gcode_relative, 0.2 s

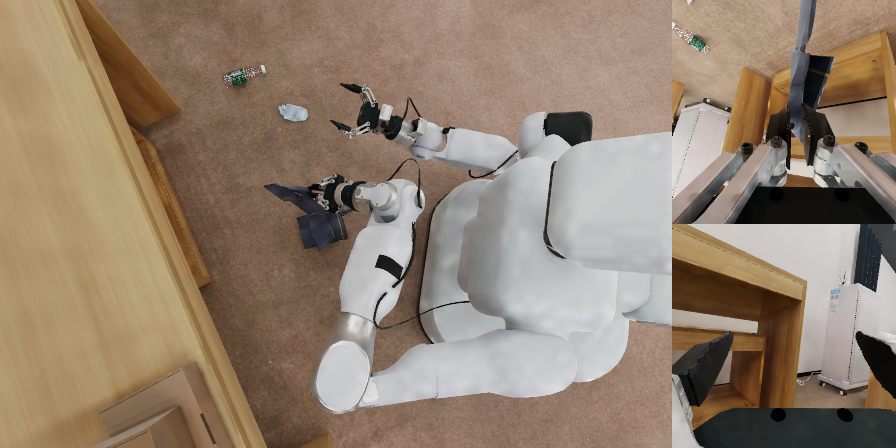R 457 -315 503, 91 -4 42, -9 -99 10, 98. L 480 -78 471, 73 -12 -67, 7 99 -10, 11. Camera 363 163 1441, 3 -17 -98, -98 -19 0

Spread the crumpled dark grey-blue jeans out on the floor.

T2 G91 G1 X0.0 Y0.0 Z0.0 A0.0 B0.0 C0.0 S0.0
